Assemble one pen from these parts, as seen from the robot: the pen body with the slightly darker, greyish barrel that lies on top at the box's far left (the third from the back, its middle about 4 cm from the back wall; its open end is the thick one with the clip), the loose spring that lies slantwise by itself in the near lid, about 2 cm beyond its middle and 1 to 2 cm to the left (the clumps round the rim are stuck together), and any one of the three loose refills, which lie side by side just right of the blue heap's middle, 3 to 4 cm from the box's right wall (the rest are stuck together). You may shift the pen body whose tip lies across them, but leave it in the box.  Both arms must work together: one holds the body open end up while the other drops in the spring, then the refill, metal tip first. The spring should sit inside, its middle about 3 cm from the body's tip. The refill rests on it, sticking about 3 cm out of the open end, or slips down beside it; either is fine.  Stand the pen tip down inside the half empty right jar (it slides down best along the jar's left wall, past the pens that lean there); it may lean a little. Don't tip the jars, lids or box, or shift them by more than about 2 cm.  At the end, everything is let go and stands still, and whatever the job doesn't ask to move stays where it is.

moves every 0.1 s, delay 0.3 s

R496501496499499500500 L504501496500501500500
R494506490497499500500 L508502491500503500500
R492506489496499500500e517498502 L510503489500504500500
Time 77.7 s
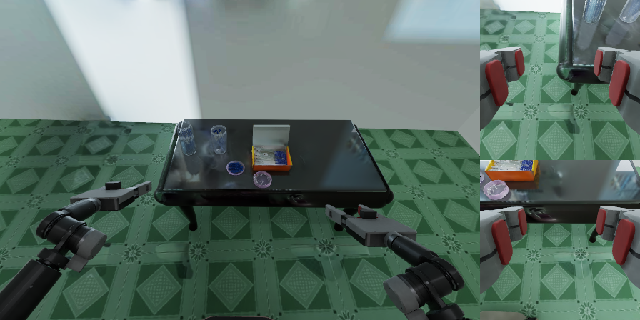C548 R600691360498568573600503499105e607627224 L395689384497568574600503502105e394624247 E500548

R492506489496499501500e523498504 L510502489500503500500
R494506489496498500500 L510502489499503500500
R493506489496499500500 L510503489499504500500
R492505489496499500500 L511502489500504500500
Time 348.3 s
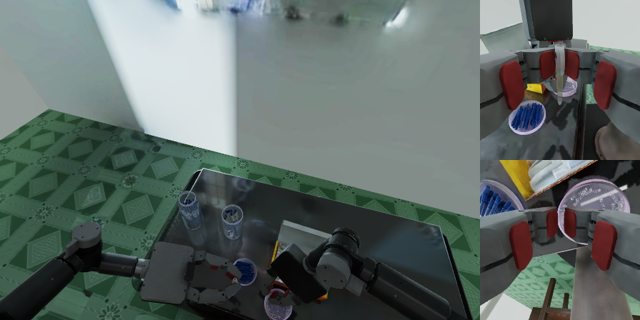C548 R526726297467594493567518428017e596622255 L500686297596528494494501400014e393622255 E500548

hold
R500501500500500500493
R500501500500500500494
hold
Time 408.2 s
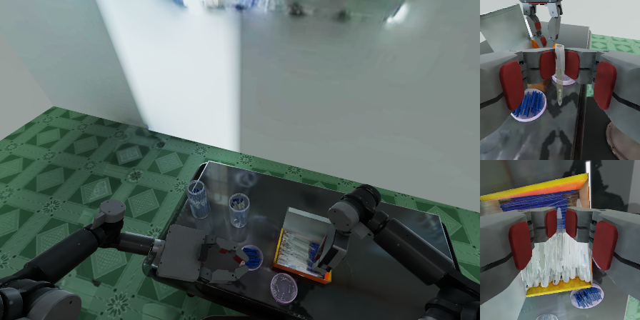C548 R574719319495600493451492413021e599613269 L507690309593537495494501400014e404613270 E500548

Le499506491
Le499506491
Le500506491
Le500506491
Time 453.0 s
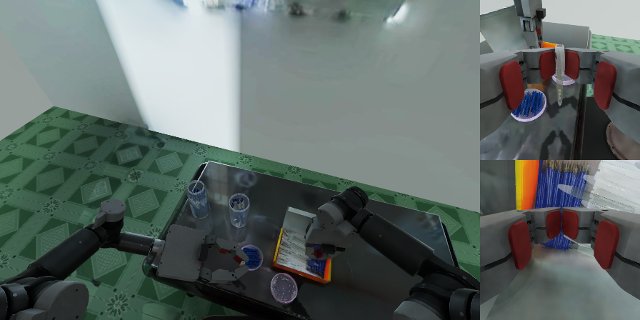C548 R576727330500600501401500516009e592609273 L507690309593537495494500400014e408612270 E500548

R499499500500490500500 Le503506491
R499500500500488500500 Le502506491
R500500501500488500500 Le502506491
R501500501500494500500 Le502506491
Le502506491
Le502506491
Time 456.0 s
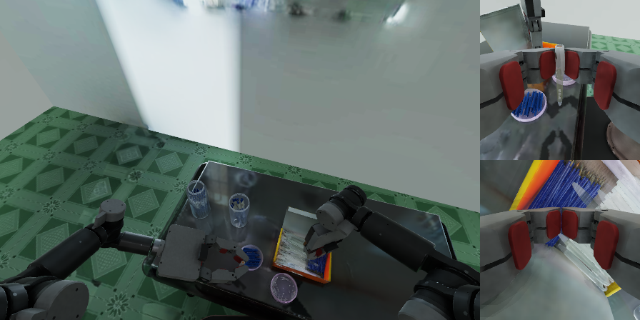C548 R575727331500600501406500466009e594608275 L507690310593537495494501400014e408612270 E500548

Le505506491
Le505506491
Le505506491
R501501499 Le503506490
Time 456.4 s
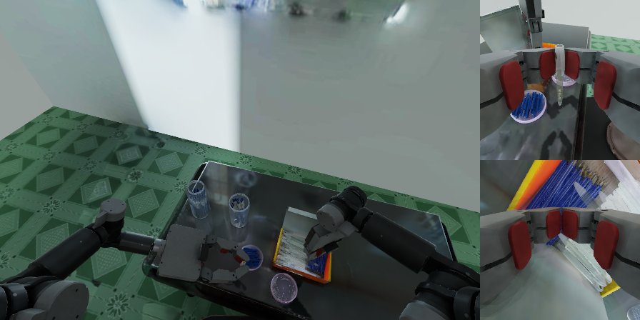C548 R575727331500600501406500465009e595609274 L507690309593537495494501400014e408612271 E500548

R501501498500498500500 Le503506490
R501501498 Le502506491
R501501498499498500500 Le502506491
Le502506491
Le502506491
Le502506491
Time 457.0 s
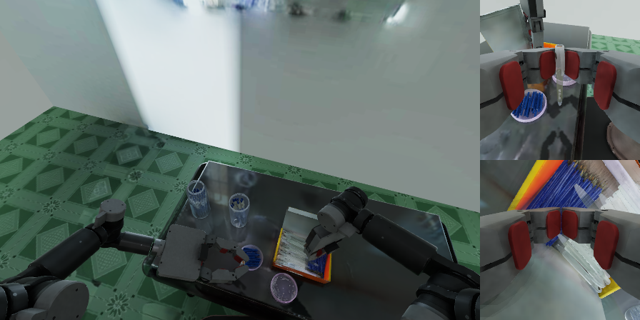C548 R575727331500600501407500462009e595609274 L507690310593537495494501400014e408612270 E500548

Le502506491
Le502506491
Le502506491
Le502506491
R501500499501499500500 Le503506491
R501500498501497500500 Le503506491
R501501497500497500500 Le502506491
R501500498499497500500 Le502506491
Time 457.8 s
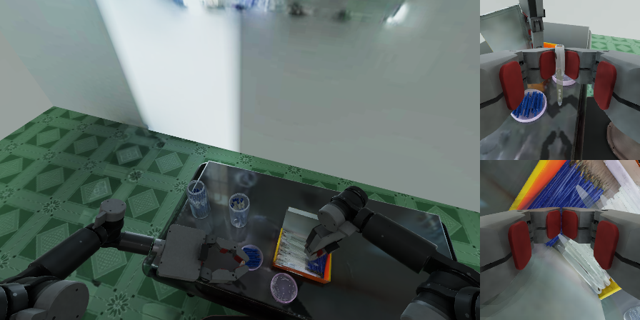C548 R576727331500600501408500462009e595609274 L507690310593537495494501400013e408612270 E500548

R501500498 Le502506491
R501500498500498500500 Le502506491
R501500498501497500500 Le502506491
R501501498 Le502506491
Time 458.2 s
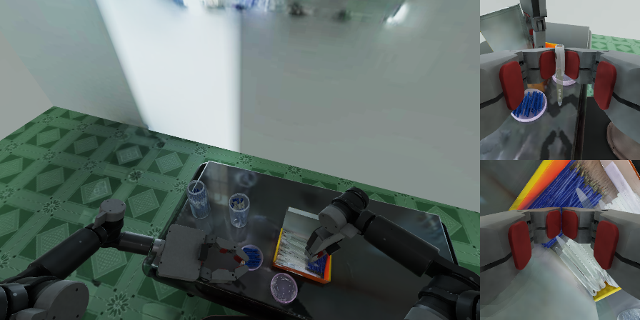C548 R576727330500600501409500457009e596610273 L507690310593537495494501400014e408612270 E500548

Le503506491
Le503506491
Le502506491
Le502506491
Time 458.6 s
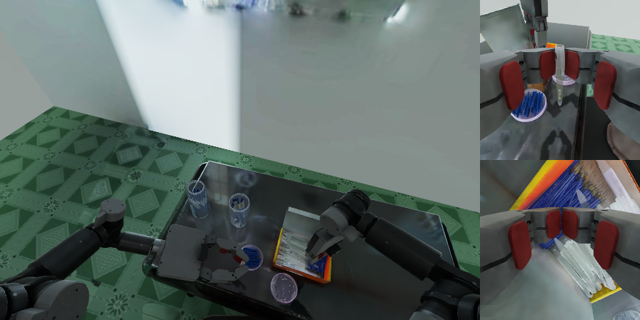C548 R576727329499600501411500455009e597611272 L507690310593537495494501400013e408612270 E500548

Le502506491
R501500500499492500500 Le503506491
R501500500500484500500 Le503506491
R502500501500491500500 Le502506491
Le502506491
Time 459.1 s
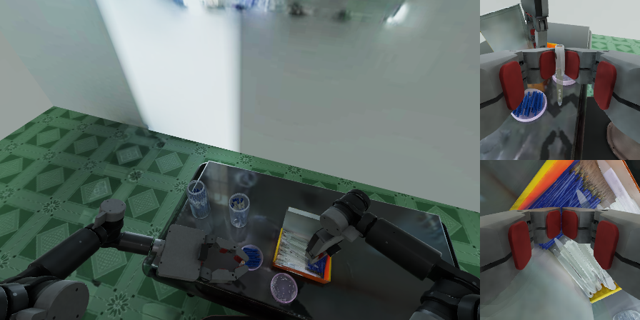C548 R576727329500600501413500450009e597611272 L507690310593537495494501400013e408612270 E500548

Le503506491
Le503506491
Le502506491
Le502506491
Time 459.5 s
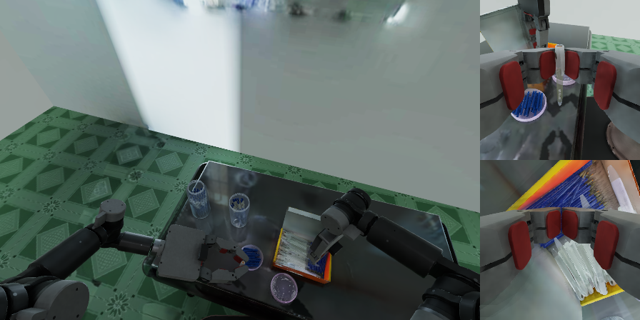C548 R577727329500600501418500443009e598610273 L507690310593537495494500400014e408612270 E500548

Le502506491
R500498500 Le503506491
R500495500 Le503506491
R499487500501506500500 Le504506491
R500480500501512500500 Le505506491
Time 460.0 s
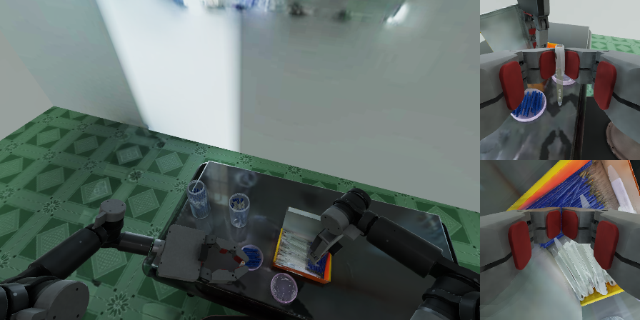C548 R577727329500600501418500443009e598610273 L507690309593537495494501400014e408612270 E500548

R501483498500512500500 Le503506491
R502488496500511500500 Le504506491
R502490496500511500500 Le505506491
R502490496500512500500 Le505506491
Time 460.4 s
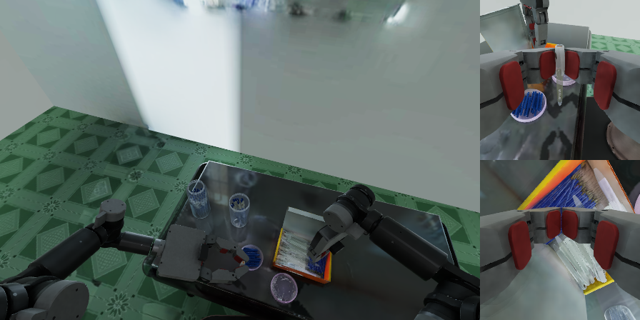C548 R577720328500600501411500455009e598612271 L508690309593537495494501400014e408612271 E500548

R506494495501512500525 Le505506491
R510497493501512500525 Le504506491
R510499493501510500508 Le505506491
R510499495501510500520 Le503506491
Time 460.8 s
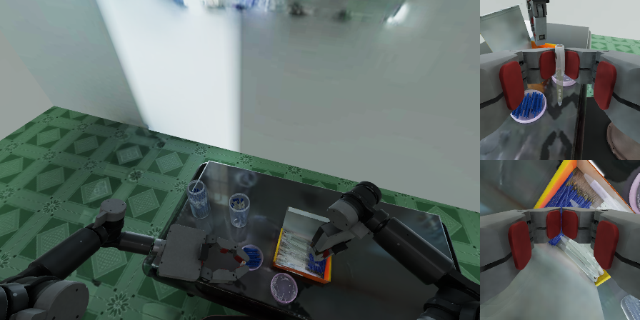C548 R578716326500600501404500471025e598614268 L507690310593537495494501400013e408612271 E500548

R509499495501510500523 Le504506491
R508499495501509500506 Le503506491
R508499495501507500500 Le504506491
R507499496501506500523 Le505506491
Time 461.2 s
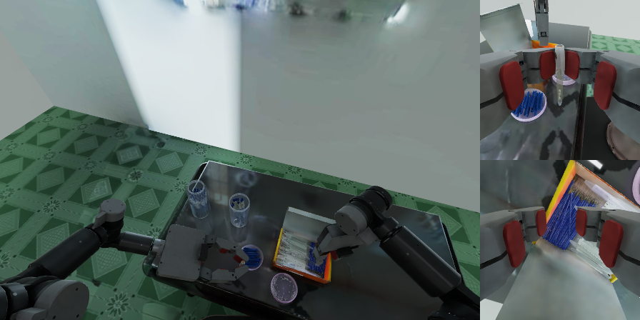C548 R582715324500600503401500485052e599617264 L507690310593537495494500400013e408612270 E500548

R506499497500507501523e495503493 Le505506491
R506499497500506501507e495503494 Le505506491
R504500497501505500500 Le504506491
R504500497501505500500 Le504506491
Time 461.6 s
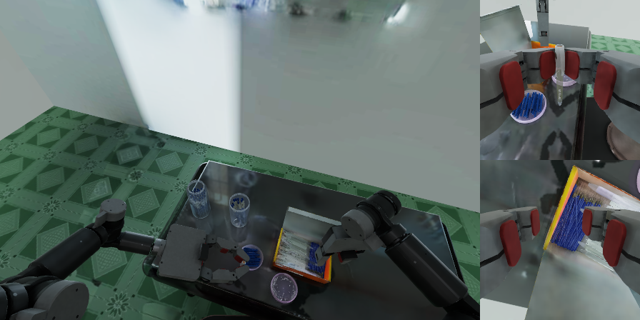C548 R586715322500600504400500498075e599619259 L508690310593537495494501400013e408612271 E500548

R503499497500505500500 Le503506491
R503499498500504500500 Le503506491
R503500499500503500523 Le504506491
R503500499500503500523 Le505506491
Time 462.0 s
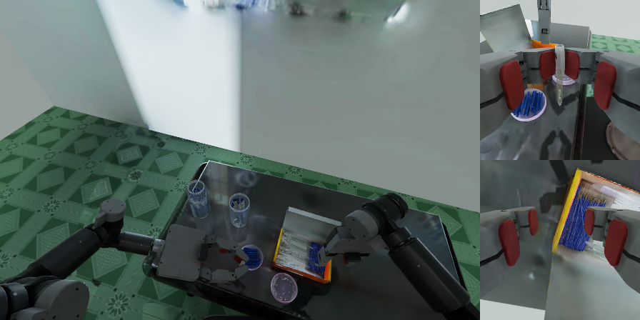C548 R588714320500600505400500506074e598620257 L507690309593537495494501400013e408612270 E500548

R503500498501503500507 Le505506491
R502500498 Le505506491
R502500498500502500500 Le505506491
R502500499500503500500 Le505506491
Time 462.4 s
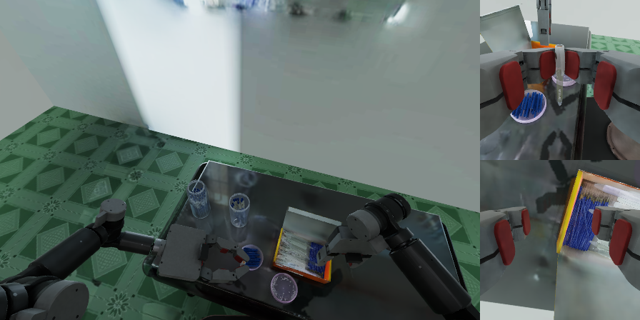C548 R589714320501600505400500509097e598620257 L508690309593537495494501400013e408612271 E500548

R502500499 Le505506491
R502499499500502500500 Le505506491
R502499499500503500500 Le504506491
R502500499 Le504506491
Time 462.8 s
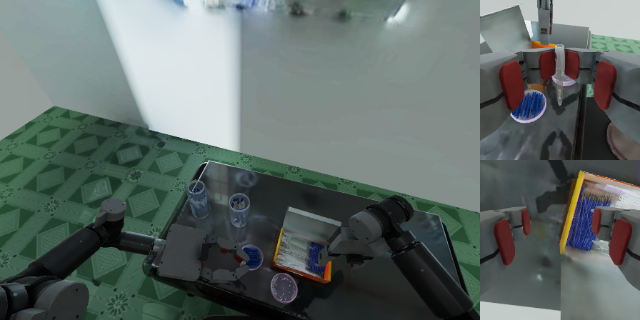C548 R590714319501600505401500513096e598621255 L508690310593537495494501400013e408612271 E500548

R502500499501502500500 Le503506491
R503500499501502500500 Le503506491
R502500499500502500500 Le503506491
R502500499500503500500 Le504506491
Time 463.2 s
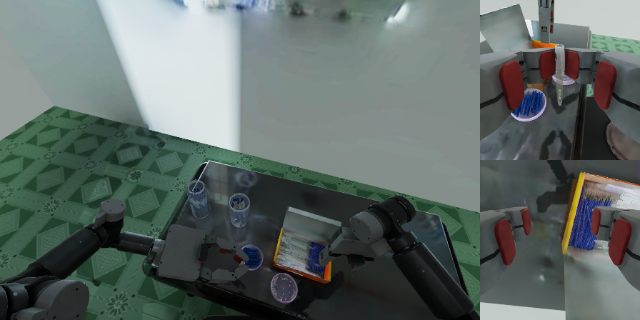C548 R591714319501600506401500516096e598621255 L507690310593537495494500400013e408612270 E500548

Le505506491
Le505506491
Le505506491
Le505506491
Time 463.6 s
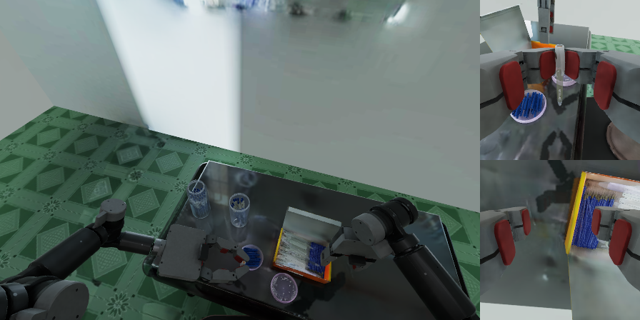C548 R592714318501600506402500519095e598621254 L508690309593537495494501400013e408612271 E500548

Le505506491
Le504506491
Le505506491
Le503506491
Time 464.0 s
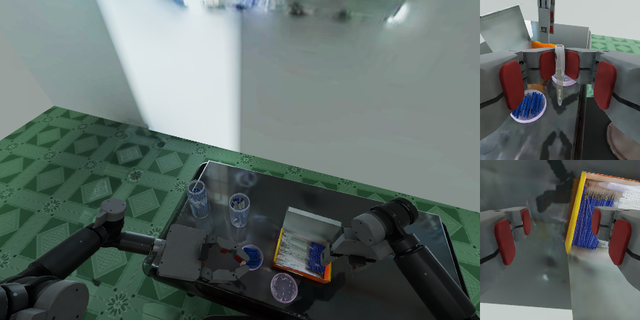C548 R592714318501600506402500519096e598621254 L508690309593537495494501400013e408612271 E500548

Le504506491
Le503506491
Le504506491
Le505506491
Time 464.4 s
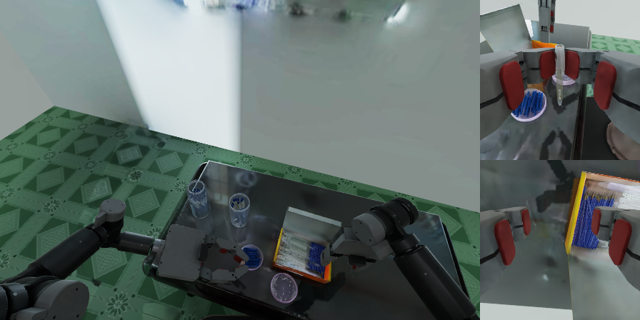C548 R592714318501600506402500519095e598621254 L507690309593537495494501400013e408612270 E500548

Le505506491
Le505506491
Le505506491
Le505506491
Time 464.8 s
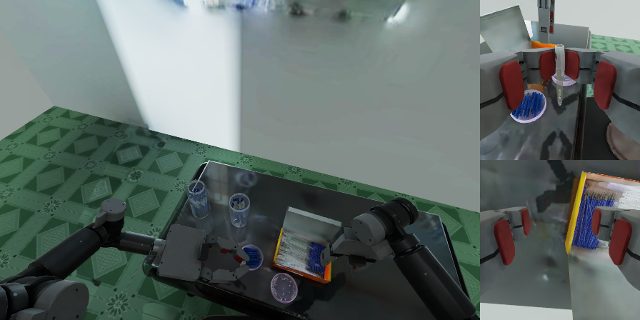C548 R592714318501600506402500519096e598621254 L508690309593537495494501400013e408612271 E500548

Le505506491
Le505506491
Le505506491
Le504506491
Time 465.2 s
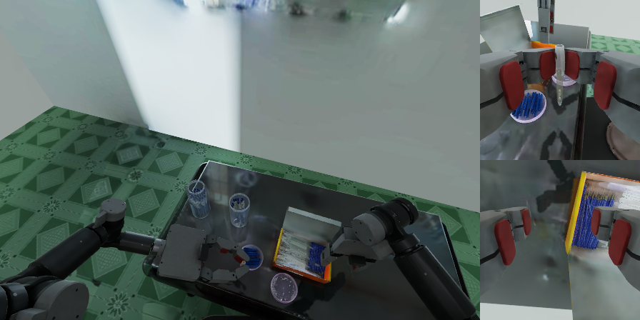C548 R592714318501600506402500519096e598621254 L508690309593537495494501400013e408612271 E500548

Le504506491
Le503506491
Le503506491
Le503506491
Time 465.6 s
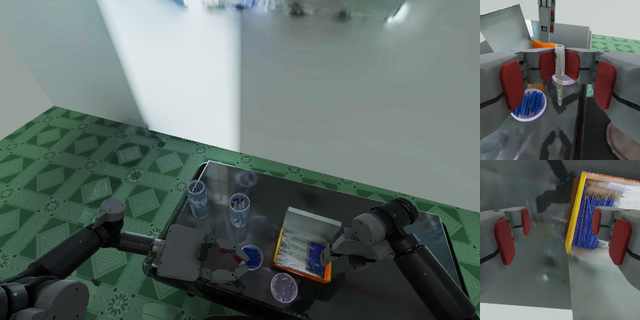C548 R592714318501600506402500519095e598621254 L507690310593537495494500400013e408612270 E500548

Le504506491
Le505506491
Le505506491
Le504506491
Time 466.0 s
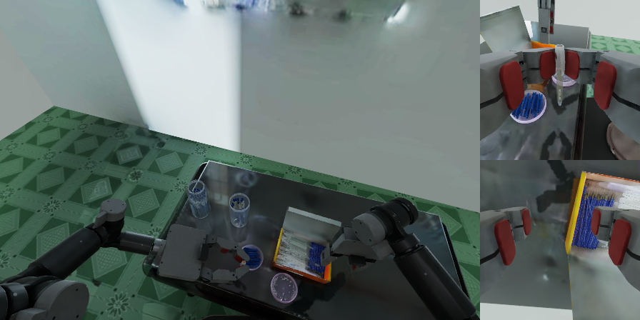C548 R592714318501600506402500519097e598621254 L508690309593537495494501400013e408612271 E500548

Le505506491
Le503506491
Le504506491
Le503506491
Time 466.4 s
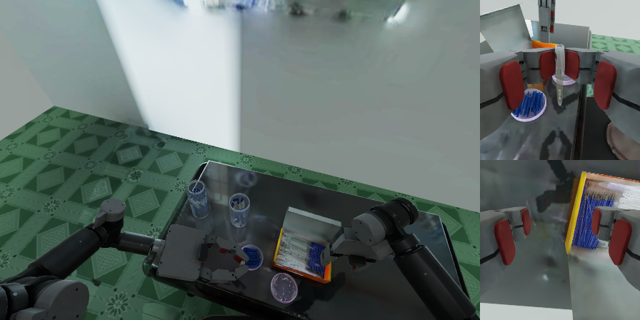C548 R592714318501600506402500519095e598621254 L507690309593537495494500400013e408612270 E500548

Le504506491
Le503506491
Le504506491
Le503506491
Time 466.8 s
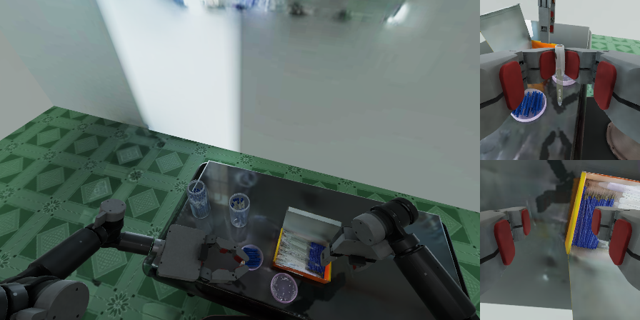C548 R592714318501600506402500519096e598621254 L507690310593537495494500400013e408612270 E500548

Le504506491
Le503506491
Le504506491
Le503506491
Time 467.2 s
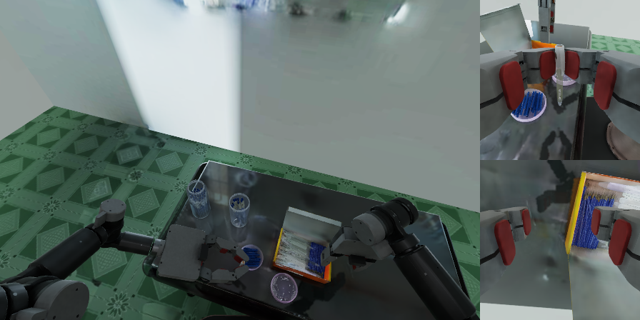C548 R592714318501600506402500519096e598621254 L507690309593537495494501400013e408612270 E500548

Le504506491
Le503506491
Le504506491
Le503506491
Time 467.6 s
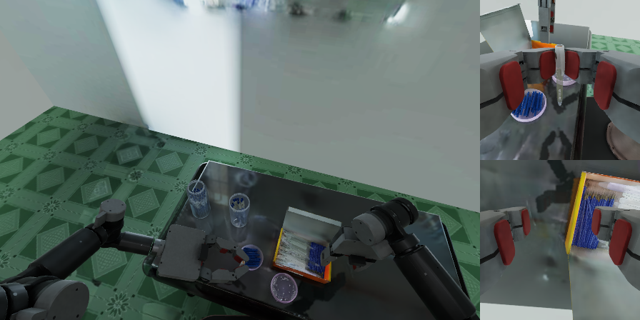C548 R592714318501600506402500519095e598621254 L507690309593537495494501400013e408612270 E500548

Le504506491
Le503506491
Le504506491
Le503506491
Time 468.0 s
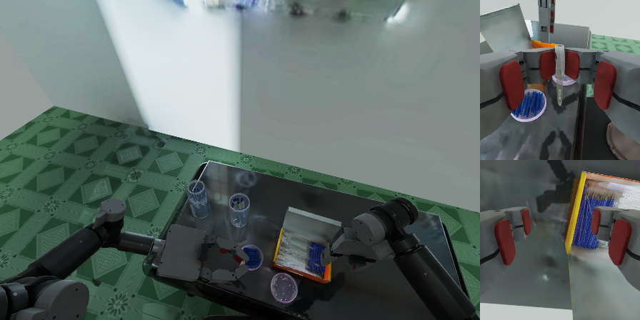C548 R592714318501600506402500519096e598621254 L507690310593537495494500400013e408612270 E500548

Le504506491
Le504506491
Le503506491
Le504506491
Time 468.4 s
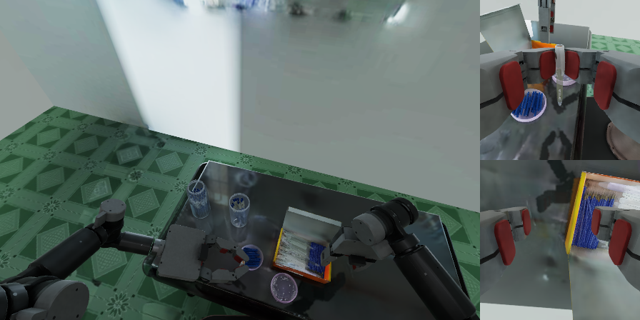C548 R592714318501600506402500519096e598621254 L507690310593537495494500400013e408612270 E500548

Le504506491
Le504506491
Le503506491
Le503506491
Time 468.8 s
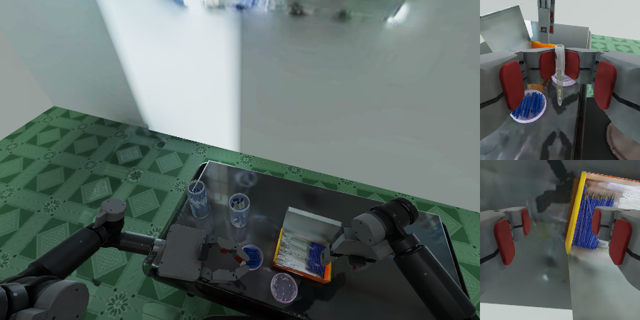C548 R592714318501600506402500519096e598621254 L507690310593537495494500400013e408612271 E500548

Le503506491
Le504506491
Le504506491
Le505506491
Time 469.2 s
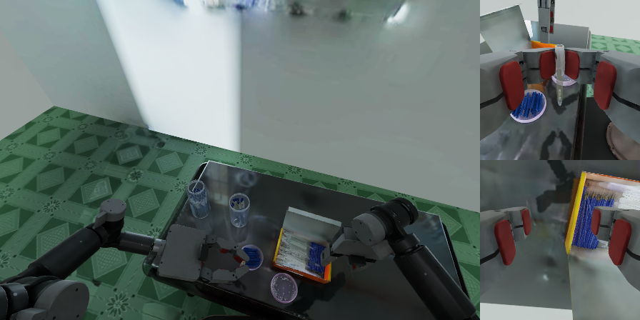C548 R592714318501600506402500519097e598621254 L508690309593537495494501400013e408612271 E500548

Le503506491
Le504506491
Le503506491
Le504506491
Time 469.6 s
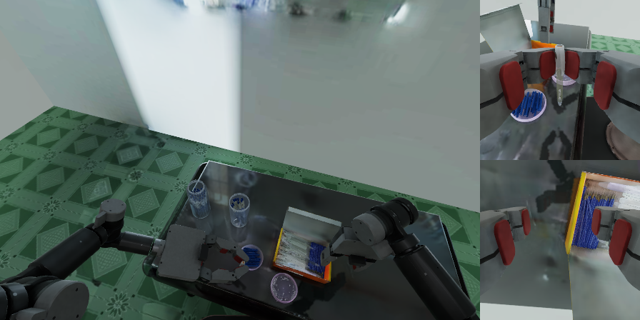C548 R592714318501600506402500519096e598621254 L507690310593537495494500400013e408612270 E500548

Le503506491
Le504506491
Le503506491
Le503506491
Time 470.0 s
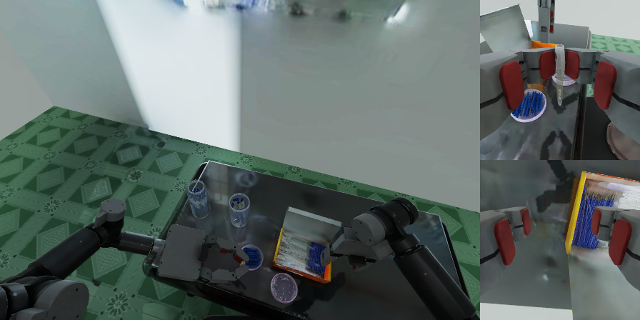C548 R592714318501600506402500519096e598621254 L507690310593537495494500400013e408612271 E500548

Le503506491
Le504506491
Le504506491
Le503506491
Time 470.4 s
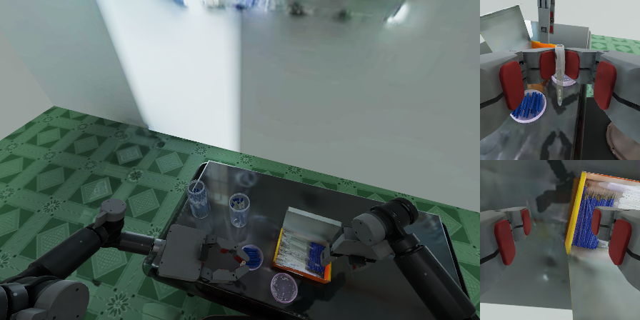C548 R592714318501600506402500519095e598621254 L508690309593537495494501400013e408612270 E500548

Le503506491
Le503506491
Le504506491
Le505506491
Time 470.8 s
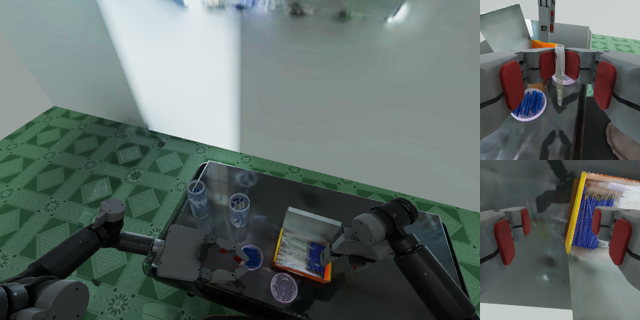C548 R592714318501600506402500519096e598621254 L507690309593537495494500400013e408612270 E500548

Le505506491
Le505506491
Le505506491
Le504506491
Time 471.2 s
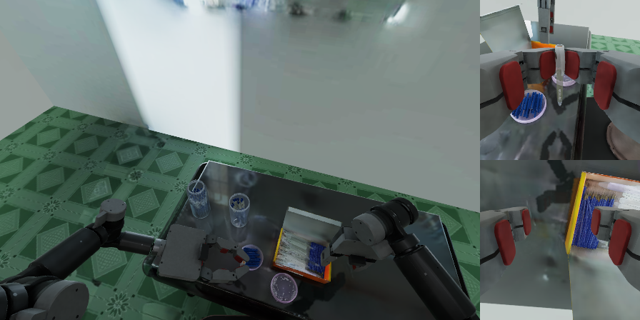C548 R592714318501600506402500519096e598621254 L508690309593537495494501400013e408612271 E500548

Le505506491
Le503506491
Le504506491
Le503506491
